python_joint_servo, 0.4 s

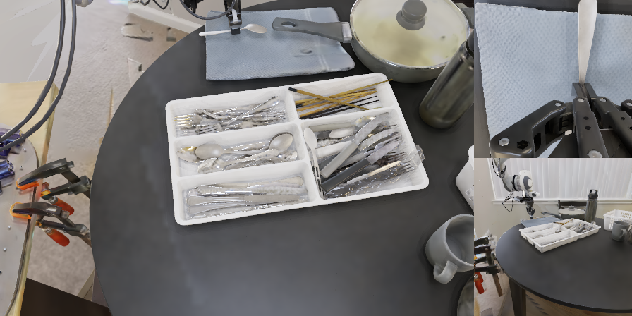R joints 33 55 10 -85 -16 142 48, 546 467 57, 6 1 -100, -6 100 1, 6. Camera 517 -243 766, 1 45 -89, 100 -6 -2
arm.servo_j([0.573, 0.968, 0.167, -1.481, -0.272, 2.484, 0.832])
arm.gripper.move(0.006)

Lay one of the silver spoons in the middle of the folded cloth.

arm.servo_j([0.579, 1.137, 0.151, -1.196, -0.275, 2.380, 0.796])
arm.gripper.move(0.000)
